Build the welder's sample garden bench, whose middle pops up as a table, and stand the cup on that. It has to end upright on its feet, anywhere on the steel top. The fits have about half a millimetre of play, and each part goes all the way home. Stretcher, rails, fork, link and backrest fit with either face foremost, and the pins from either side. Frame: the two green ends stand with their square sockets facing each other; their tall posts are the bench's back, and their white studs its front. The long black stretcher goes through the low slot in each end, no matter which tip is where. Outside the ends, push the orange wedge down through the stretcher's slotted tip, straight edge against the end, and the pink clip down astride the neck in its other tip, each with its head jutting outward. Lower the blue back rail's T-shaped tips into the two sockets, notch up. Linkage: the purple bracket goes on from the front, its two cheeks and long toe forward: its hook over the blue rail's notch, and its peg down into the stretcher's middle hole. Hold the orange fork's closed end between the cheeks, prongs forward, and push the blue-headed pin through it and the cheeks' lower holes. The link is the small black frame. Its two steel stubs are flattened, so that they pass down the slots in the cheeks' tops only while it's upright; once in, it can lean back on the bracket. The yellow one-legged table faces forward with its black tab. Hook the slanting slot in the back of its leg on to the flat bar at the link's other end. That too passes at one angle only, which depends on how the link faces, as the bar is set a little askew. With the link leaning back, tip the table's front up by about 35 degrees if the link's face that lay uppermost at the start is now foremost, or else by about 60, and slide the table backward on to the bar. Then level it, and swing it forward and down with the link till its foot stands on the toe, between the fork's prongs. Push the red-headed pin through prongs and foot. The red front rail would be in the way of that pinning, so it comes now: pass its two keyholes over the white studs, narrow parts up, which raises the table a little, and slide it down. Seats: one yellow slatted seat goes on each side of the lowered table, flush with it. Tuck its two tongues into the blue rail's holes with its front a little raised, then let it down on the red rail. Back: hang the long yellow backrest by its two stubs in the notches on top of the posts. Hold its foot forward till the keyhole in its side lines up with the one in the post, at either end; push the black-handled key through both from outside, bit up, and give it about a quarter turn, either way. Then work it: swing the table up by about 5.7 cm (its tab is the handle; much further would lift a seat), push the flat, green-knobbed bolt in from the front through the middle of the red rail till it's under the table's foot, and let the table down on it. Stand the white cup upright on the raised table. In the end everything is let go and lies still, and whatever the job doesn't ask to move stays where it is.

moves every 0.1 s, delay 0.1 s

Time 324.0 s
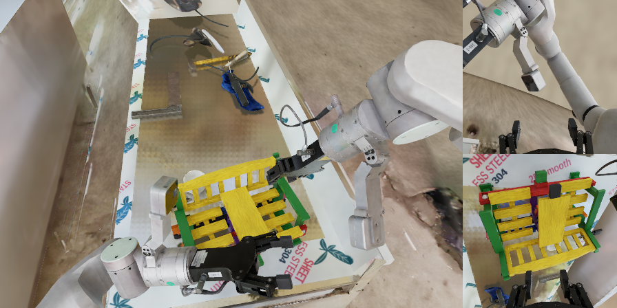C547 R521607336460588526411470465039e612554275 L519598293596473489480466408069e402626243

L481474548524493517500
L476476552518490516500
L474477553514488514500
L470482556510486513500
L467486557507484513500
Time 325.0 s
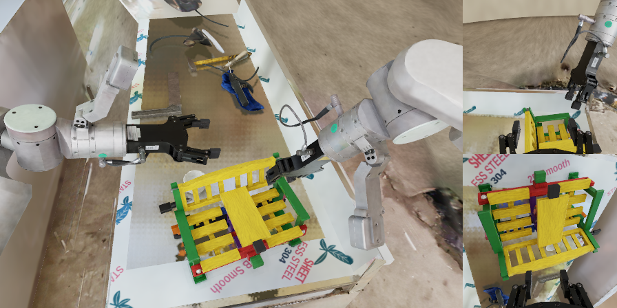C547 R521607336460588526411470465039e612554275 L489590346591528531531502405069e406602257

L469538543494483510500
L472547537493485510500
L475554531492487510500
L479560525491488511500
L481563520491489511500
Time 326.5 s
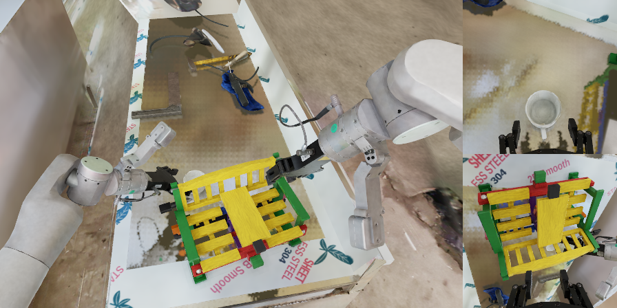C547 R521607336460588526411470465039e612554275 L468656372556565552567501426069e411612261

hold
hold
L503504504
L507508506
L509511506
L509511506
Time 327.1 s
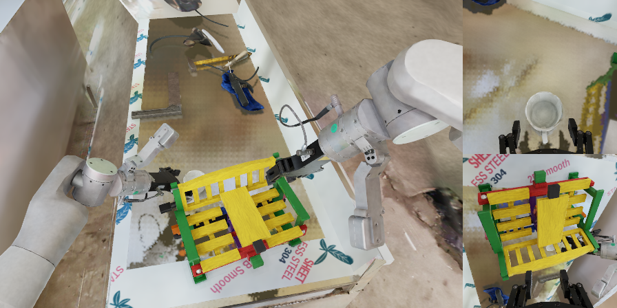C547 R521607336460588526411470465039e612554275 L469659373556565552568501426069e412613263

L507509505
L506508504
L505507505
L505507505
L505507504
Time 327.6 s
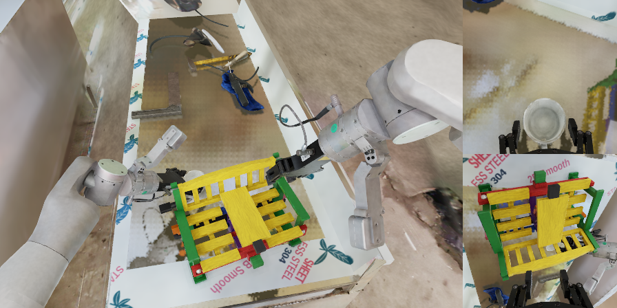C547 R521607336460588526411470465039e612554275 L472662376556565552568501426069e415615266

L505507504
L503505502500501500460
L501503501500501500460
L500501500499500500460
L500501499499500500460
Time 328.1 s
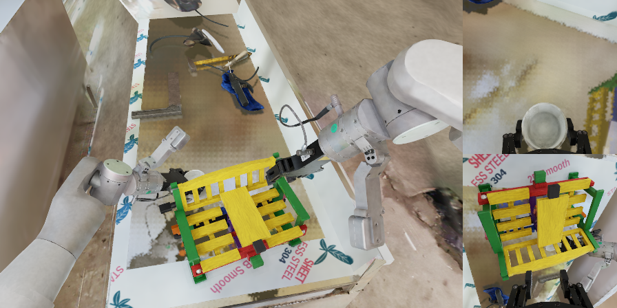C547 R521607336460588526411470465039e612554275 L474664378556564552567501426060e417616267

L500501499500500500460
L500499499
L500497499
L500493499
L500489500
L500485501
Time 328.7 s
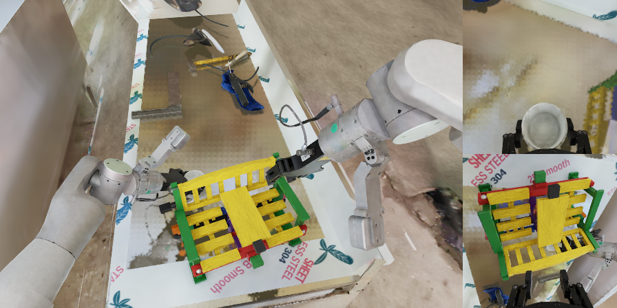C547 R521607336460588526411470465039e612554275 L474663377556565552567501426060e417615267

L501483501
L501488500
L501493500
L501497500
L501497500
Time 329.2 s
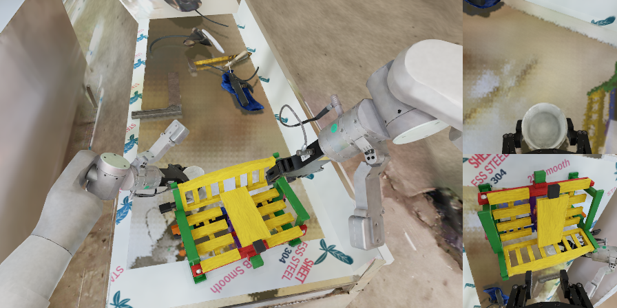C547 R521607336460588526411470465039e612554275 L474659378556565552567501426060e417614267

L501497500
L501497500
L501497500
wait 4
R506500501497503502500 L495495496
R511500503494506505500 L490490491
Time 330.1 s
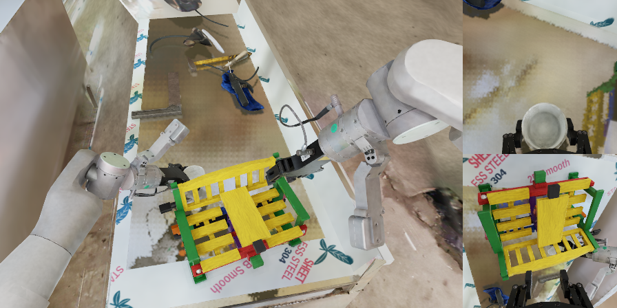C547 R521607336460588526411470465039e612554275 L474659377556565552567501426060e417613267

R521500508490510507500 L485481488
R526501509487512509500 L483476486
R532501512485515511500 L482464486500501499490
R536501512482517513500 L481457485500502499490
R536502513483516512500 L485450486502503499490
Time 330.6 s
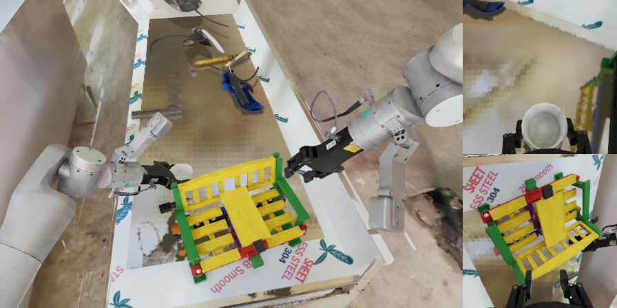C547 R531607338449585514414450492039e619559274 L466647370557565550566499425060e410608261

R534502512484515511500 L488448486502504499490
R529502509486513510500 L493449485501505500490
R526502509488512508500 L496450484501504500490
R520503507491509506500 L503449478501506499490
R516502506493507505500 L510448472501508499490
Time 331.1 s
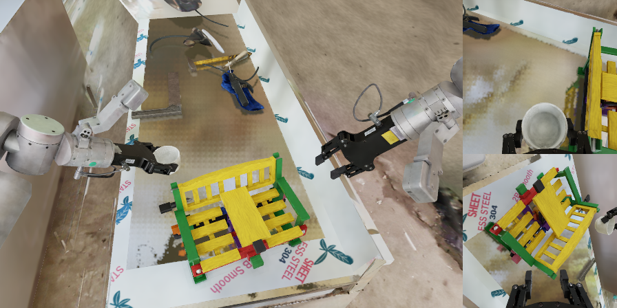C547 R544607342437578506425438523039e626564272 L463624362562563546561499420060e406599257

R509502503496504502500 L525458468501509500490
R505502502 L537470465501510500490
R502502500 L548491464501510500490
R501502500 L552506468501509501490
L550521473499508502490
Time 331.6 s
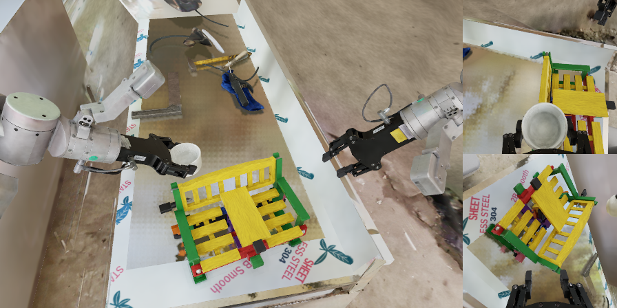C547 R547607344434575506430436531039e627566271 L480606344570562536546500411060e405593254

R501501500 L546526478499507502490
L540527483500506501490e504505507
L535526486500505501490e504504507
L527525491499503502490
L525521492
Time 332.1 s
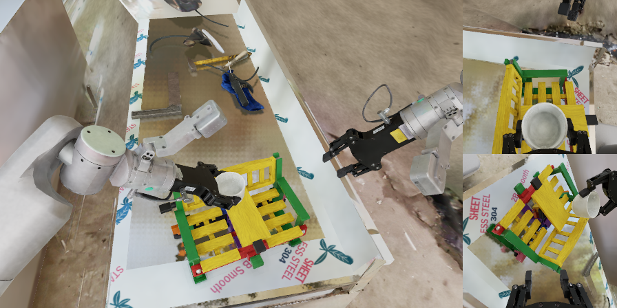C547 R547607344434575506430436531039e627566271 L499617336571563530538501407060e406596256

L517519494
L510517496500502500490
L504510499
L502505499
L501502499
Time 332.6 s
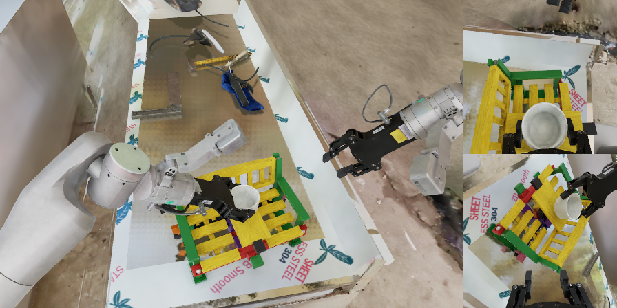C547 R547607344435575506429436531039e627566271 L506624334572564528536500407060e408599259

hold
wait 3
L500500501500500499490
L500502501
L499505501
L499506501
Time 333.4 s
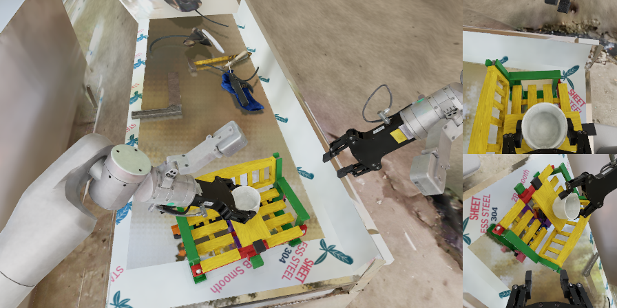C547 R547607344435575506429436531039e627566271 L507625334572563527535500406060e408600259

L499506500
L500506500
L499506500
L499505500
L499503500
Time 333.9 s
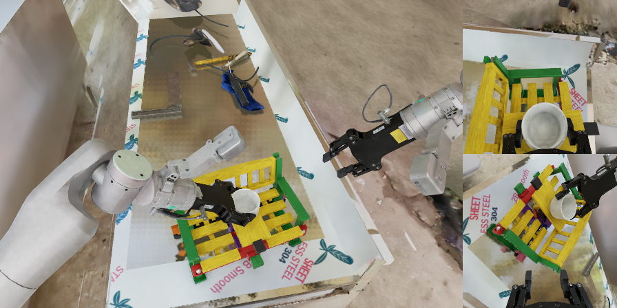C547 R547607344435575506429436531039e627566271 L507628334573563527535500406060e408601259

hold
hold
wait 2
L500501500500499500514
L500501500500499500511
L500501500499500500509
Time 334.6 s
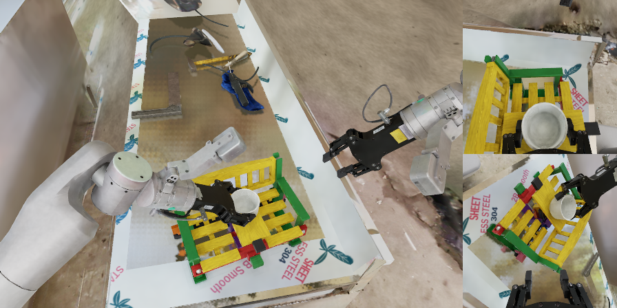C547 R547607344435575506429436531039e627566271 L507628334572563528536501407060e407601258

hold
hold
hold
hold
L498497499
L495494498
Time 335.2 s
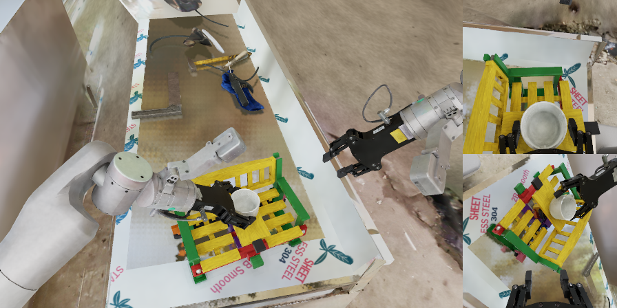C547 R547607344435575506429436531039e627566271 L506629334572563527536500407069e407601258

L491491497
L489490496
L484486495
L481483493
L477480493
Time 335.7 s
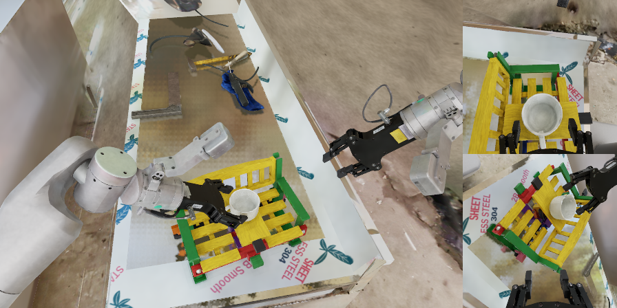C547 R547607344435575506429436531039e627566271 L502625332573563527535499406069e405600255

L475479492
L484486496
L495494500
hold
hold
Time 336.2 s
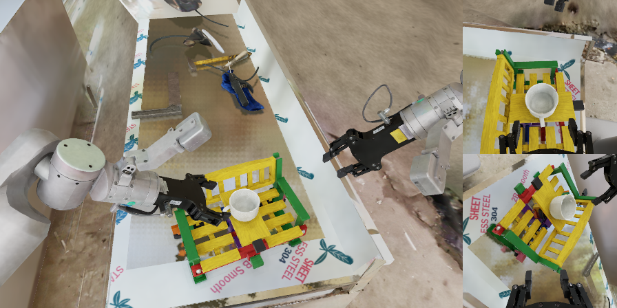C547 R547607344435575506429436531039e627566271 L494617329572563527536500407069e402597250

hold
hold
hold
hold
hold
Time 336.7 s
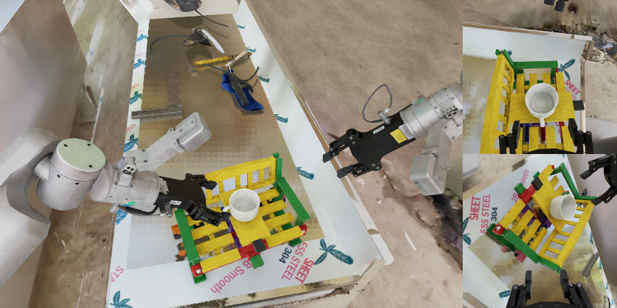C547 R547607344435575506429436531039e627566271 L494617329572563527536500407069e402597250

hold
hold
hold
hold
hold
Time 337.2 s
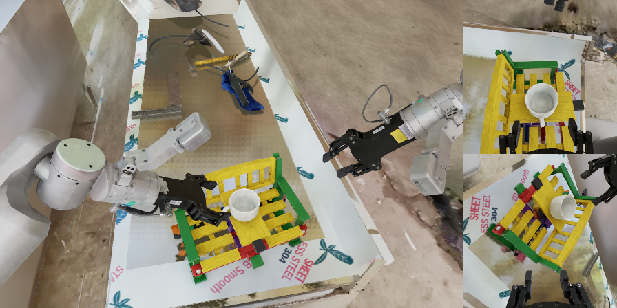C547 R547607344435575506429436531039e627566271 L494617329572563527536500407069e402597250

done
